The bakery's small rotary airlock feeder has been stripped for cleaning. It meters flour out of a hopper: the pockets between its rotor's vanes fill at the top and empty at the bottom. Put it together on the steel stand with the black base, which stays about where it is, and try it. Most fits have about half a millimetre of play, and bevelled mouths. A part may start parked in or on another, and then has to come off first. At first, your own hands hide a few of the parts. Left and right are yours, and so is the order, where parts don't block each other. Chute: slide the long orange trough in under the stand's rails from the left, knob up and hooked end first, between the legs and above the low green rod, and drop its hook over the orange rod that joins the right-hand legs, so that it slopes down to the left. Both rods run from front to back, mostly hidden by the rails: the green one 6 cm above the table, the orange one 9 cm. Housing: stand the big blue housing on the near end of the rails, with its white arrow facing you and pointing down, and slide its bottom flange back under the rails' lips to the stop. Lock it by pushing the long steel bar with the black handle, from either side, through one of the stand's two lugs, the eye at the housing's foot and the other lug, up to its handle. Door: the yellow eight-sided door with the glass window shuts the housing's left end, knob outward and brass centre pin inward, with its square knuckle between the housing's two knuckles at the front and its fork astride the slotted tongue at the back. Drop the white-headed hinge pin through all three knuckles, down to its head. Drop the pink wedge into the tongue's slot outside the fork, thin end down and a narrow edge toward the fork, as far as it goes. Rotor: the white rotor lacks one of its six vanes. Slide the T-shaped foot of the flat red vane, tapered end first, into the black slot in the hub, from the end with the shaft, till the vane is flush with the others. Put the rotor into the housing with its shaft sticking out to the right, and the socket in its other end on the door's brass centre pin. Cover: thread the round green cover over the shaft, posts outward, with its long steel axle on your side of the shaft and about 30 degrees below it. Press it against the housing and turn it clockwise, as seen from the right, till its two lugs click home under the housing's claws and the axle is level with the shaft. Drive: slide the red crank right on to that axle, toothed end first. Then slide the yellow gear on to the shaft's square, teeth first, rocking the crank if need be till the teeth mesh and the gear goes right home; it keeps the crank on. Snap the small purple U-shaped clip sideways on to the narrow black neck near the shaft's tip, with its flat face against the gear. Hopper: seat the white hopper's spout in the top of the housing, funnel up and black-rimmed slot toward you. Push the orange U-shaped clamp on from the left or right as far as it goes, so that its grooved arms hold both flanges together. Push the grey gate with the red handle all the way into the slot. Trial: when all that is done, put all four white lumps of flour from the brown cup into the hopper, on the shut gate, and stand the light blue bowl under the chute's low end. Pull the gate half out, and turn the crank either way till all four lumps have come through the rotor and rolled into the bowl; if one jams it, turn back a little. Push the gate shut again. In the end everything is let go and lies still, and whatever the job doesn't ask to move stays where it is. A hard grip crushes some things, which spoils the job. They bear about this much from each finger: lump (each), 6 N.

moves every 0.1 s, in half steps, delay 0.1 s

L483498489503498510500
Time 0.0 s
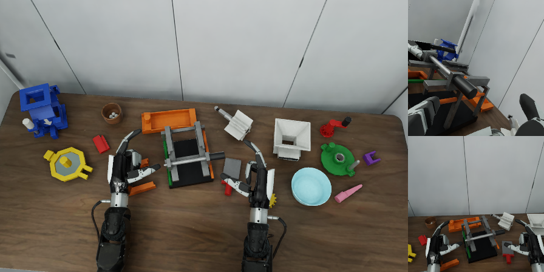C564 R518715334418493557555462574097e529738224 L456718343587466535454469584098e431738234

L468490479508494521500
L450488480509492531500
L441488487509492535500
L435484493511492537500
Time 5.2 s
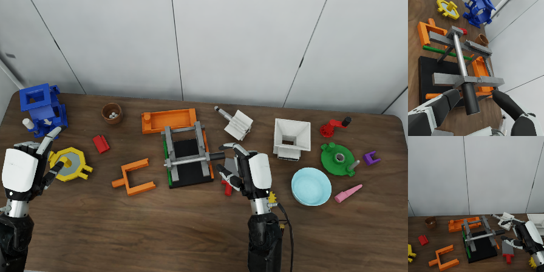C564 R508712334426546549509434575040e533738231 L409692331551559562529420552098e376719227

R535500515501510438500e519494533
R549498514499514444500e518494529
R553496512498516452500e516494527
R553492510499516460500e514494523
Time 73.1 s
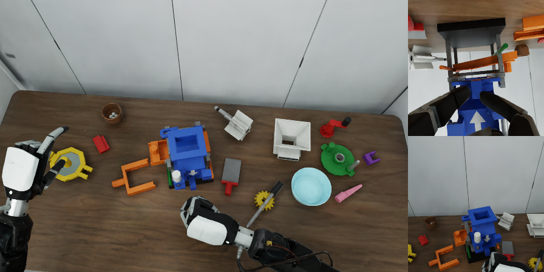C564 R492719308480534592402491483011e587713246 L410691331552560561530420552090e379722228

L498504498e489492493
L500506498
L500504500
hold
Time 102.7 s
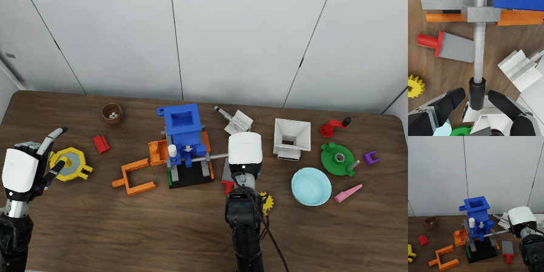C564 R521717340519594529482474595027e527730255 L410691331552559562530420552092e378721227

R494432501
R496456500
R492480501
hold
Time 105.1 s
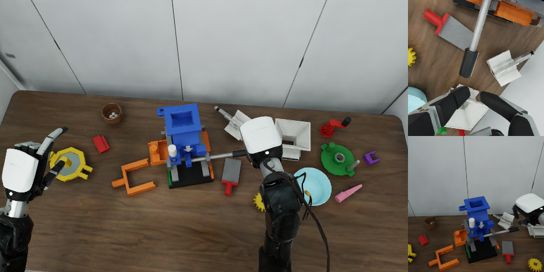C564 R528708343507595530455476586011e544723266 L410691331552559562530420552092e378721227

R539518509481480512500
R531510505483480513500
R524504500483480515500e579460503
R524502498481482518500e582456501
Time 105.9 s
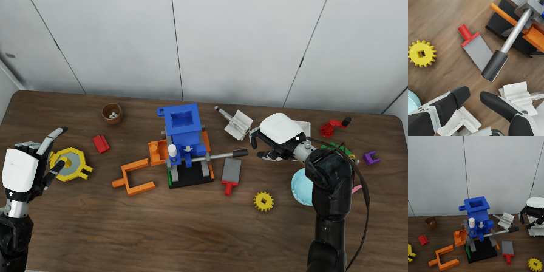C564 R534713340476597499433484573011e572712267 L410691331552559562530420552092e378721227

R517502491476494522500
R513504493476494524500
R507504493476496526500
R509504493476498526500e530474497
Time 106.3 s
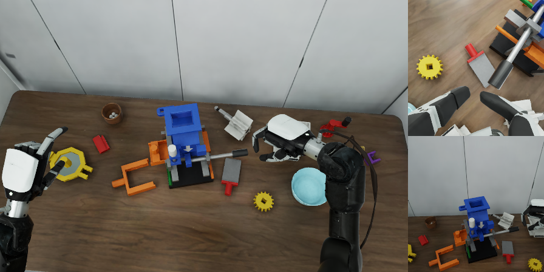C564 R535713337460590482431484571011e578706268 L410691331552559562530420552092e378721227

R508506495476500526500e532474495
R514510499476502522500
R508512501476504526500
R504512504476504526500
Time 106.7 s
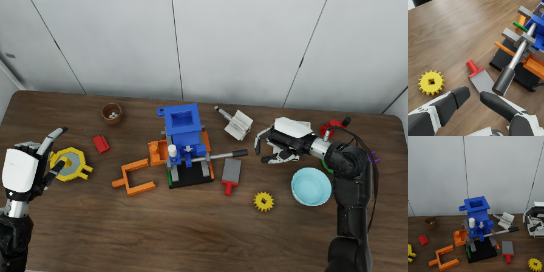C564 R536713336444576468434482573011e581703268 L410691331552559562530420552092e378721227

R501516508474506526500e506490503
R497516510476508526500e506488503
R501518508485506511500
R505516508491506507500
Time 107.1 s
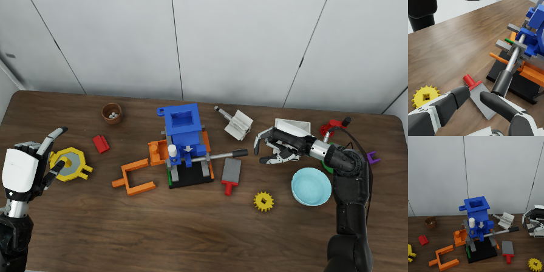C564 R535716337431559458439483577011e581702269 L410691331552559562530420552092e378721227

R503510510491506511500
R499510512489508511500e500494504
R495512510489506511500e500494504
R499512508491504507500
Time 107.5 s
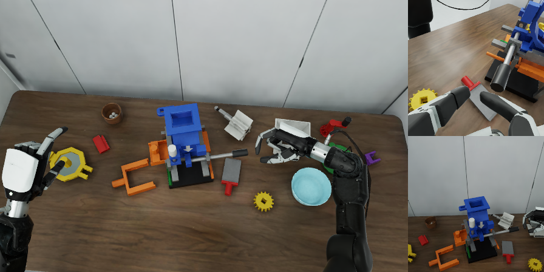C564 R536718338425551457443485581011e581702269 L410691331552559562530420552092e378721227

R503508508494504504500
R498500504
R498496502
R498496502
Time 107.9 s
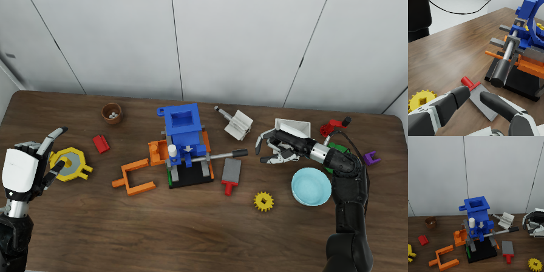C564 R536720339424548457445486582011e580702270 L410691331552559562530420552092e378721227

R498498502
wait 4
R484500499
R470500497
R463502493
R467506489
R471508490
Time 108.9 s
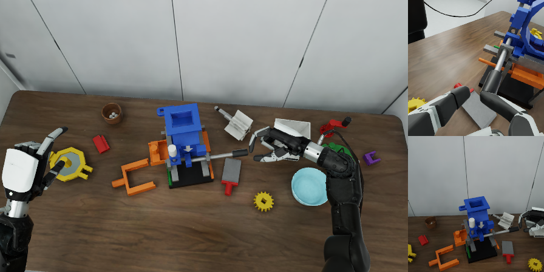C564 R531718339422547458446484582011e579703269 L410691331552559562530420552092e378721227

R471506490
R469508491
R469510489
R469512489
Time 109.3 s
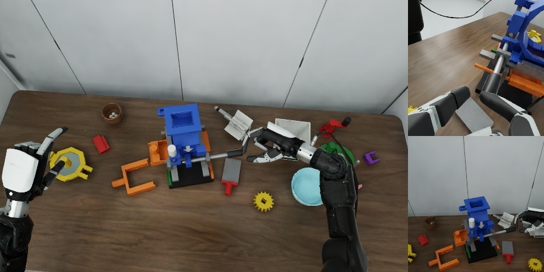C564 R526717339422547459446484583011e579705268 L410691331552559562530420552092e378721227

R469512489
R467512489e498506496
R467512489e498506496
R481512490
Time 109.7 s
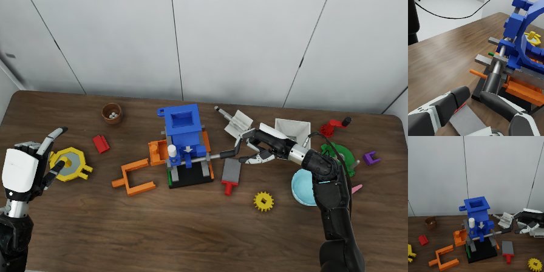C564 R520717338422547459446484583011e578707267 L410691331552559562530420552092e378721227

R483510489
R481508494
R479508492
R481508492
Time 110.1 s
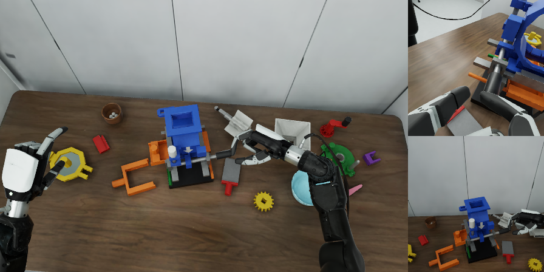C564 R518717337422547459447485583011e578708266 L410691331552559562530420552092e378721227

R475508490
R471508488500494500500
R471508488500494500500
R467510489500494498500
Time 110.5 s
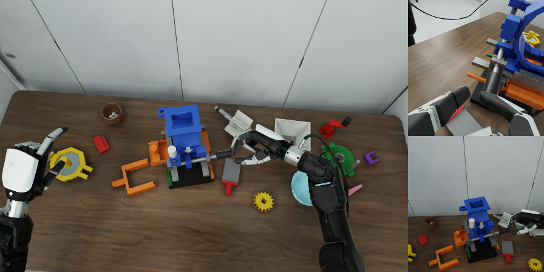C564 R518717337421547460448485584010e578708266 L410691331552559562530420552092e378721227

R463508487500492498500
R465510485500492500500
R467510485500492500500
R467512485500492500500
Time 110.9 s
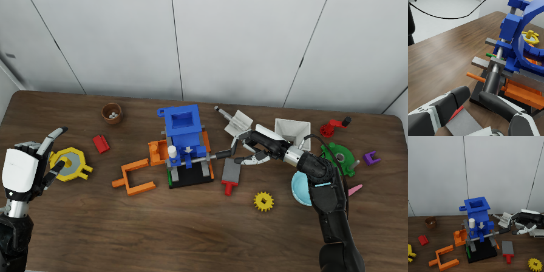C564 R518717337421547461449484584010e578708266 L410691331552559562530420552092e378721227

R467512487498492500500
R467510487498492500500
R467510487498492500500
R465510485498490500500
R467510485500490500500
R467510487500492500500
R467510487498492500500
R467510487498492500500
R467510487498492500500
R467510485498492500500
R477510488498492500500
R487510489500490500500
R493512491498492500500
R493512493498494498500
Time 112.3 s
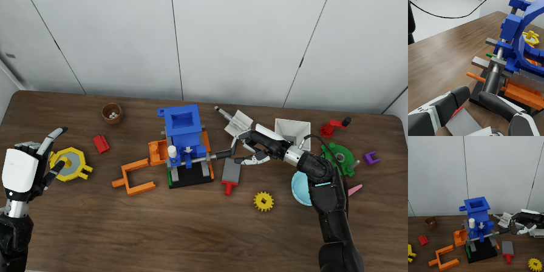C564 R518717338422548460448483584009e578708266 L410691331552559562530420552092e378721227

R497512492498496498500
R501510494
R508510495
R512510497
